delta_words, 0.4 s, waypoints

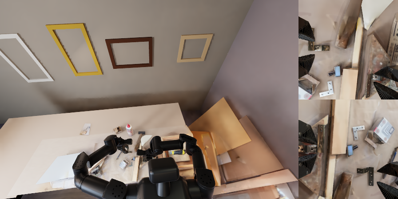R -84 1280 355, -38 92 7, 1 -7 100, 22. L -249 1266 429, 26 97 0, 2 0 -100, 28. Camera 1336, -2 75 66, 100 2 0

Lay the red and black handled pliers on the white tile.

R right 4 up 4 near 1 tipaway 0 open 7 L right 0 close 1
